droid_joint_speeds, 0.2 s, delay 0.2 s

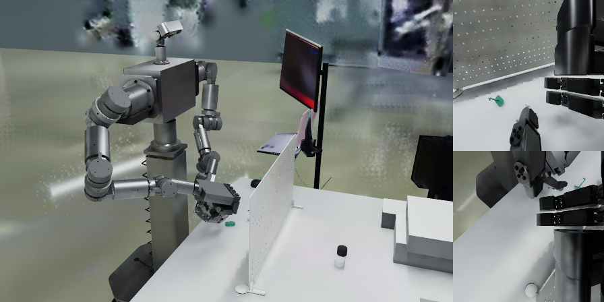R joints 132 -44 -154 -97 48 13 15, 295 -202 170, -30 0 -95, -95 5 30, 18, tips -109 -55 139, -104 -73 136, -81 -90 136, -51 -80 42, -35 -101 42. L joints -89 -102 -48 42 -104 -30 19, 282 -14 70, 82 27 -50, 42 -88 23, 42, tips -108 56 142, -118 99 142, -94 116 143, -46 83 42, -29 104 40. Camera 898 -1679 1015, -32 88 -34, 94 34 0

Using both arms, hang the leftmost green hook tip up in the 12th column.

[0.00, 0.00, 0.00, 0.00, 0.00, 0.00, 0.00, 0.90, 0.000, 0.000, 0.000, 0.000, 0.000, 0.000, 0.000, 0.000, 0.000, 0.000, 0.000, 0.000, 0.000, 0.000, 0.000, -0.01, -0.02, -0.07, -0.09, -0.04, -0.06, 0.11, 0.76, 0.000, 0.000, 0.000, 0.000, 0.000, 0.000, 0.000, 0.000, 0.000, 0.000, 0.000, 0.000, 0.000, 0.000, 0.000]
